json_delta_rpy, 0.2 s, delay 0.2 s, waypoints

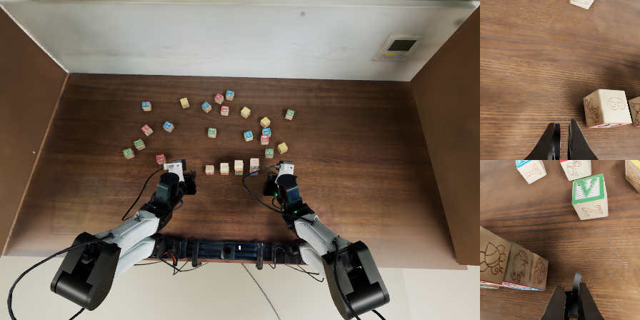R 272 -142 57, 74 31 -60, 9 -92 -37, 8. L 265 153 50, 75 -25 -61, -2 -93 36, 9. Camera -9 -43 933, 36 2 -93, 4 -100 0

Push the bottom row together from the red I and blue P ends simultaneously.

{"right": {"position": {"x": -4.9, "y": -1.0, "z": -7.0}, "rotation": {"roll": -0.7, "pitch": 1.4, "yaw": -0.3}}, "left": {"position": {"x": -1.9, "y": -1.1, "z": -1.2}, "rotation": {"roll": 0.1, "pitch": -0.5, "yaw": -0.7}, "grip": 0.07}}
